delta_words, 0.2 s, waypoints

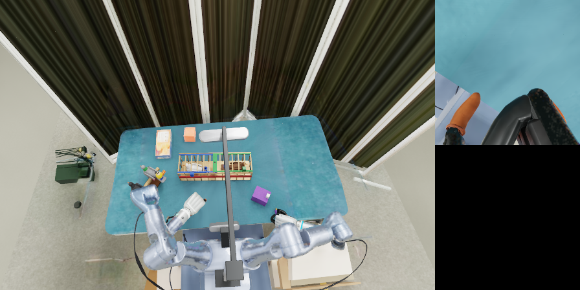R 316 1320 323, -3 94 33, -100 0 -8, 33, tips -38 92 117, -59 120 140, -43 77 79, -57 76 66, -73 78 57. L -137 1265 352, 10 99 -4, 68 -4 73, 71, tips 18 80 133, 33 145 143, 30 84 80, 44 81 69, 59 84 56. Camera 1354, -2 86 51, 100 2 0

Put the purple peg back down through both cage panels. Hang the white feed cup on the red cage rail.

R right 0 tipaway 0 open 5i500500500l500500500 L left 35 down 2 near 9 tipaway 3 cw 2 tipleft 3 close 6t500501499i500499500l500500500
